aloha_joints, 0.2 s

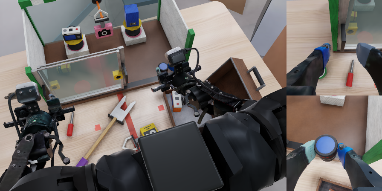R joints 9 31 -36 76 38 -15 -5, 374 -153 100, 86 14 -49, 16 -99 0, 32. L joints 2 -47 26 102 -46 23 15, 349 209 163, 87 -4 -50, -5 -100 -1, 37. Camera -51 66 787, 45 -16 -88, -34 -94 0
[0.035, -0.823, 0.449, 1.778, -0.794, 0.405, 0.269, 0.40, 0.157, 0.548, -0.634, 1.329, 0.668, -0.261, -0.080, 0.35]

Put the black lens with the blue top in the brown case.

[0.035, -0.823, 0.449, 1.778, -0.794, 0.405, 0.269, 0.41, 0.008, 0.682, -0.618, 1.477, 0.689, -0.205, -0.033, 0.21]
